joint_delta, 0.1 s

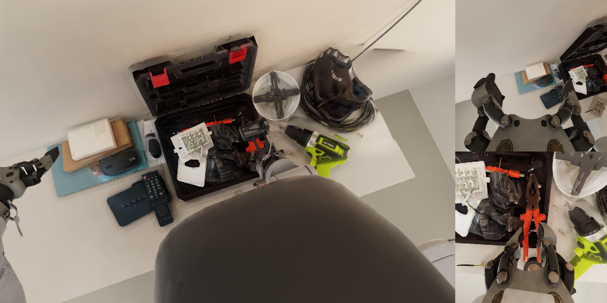R joints -101 -97 75 -126 -105 5 74, 352 -146 92, 56 3 -83, 5 -100 0, 27. L joints 79 -53 -111 -125 37 -6 -75, 462 342 343, 79 -23 -57, -28 -96 -1, 121. Camera 170 12 1007, 23 -8 -97, -33 -94 0

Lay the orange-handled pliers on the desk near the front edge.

R503492492509493509500498
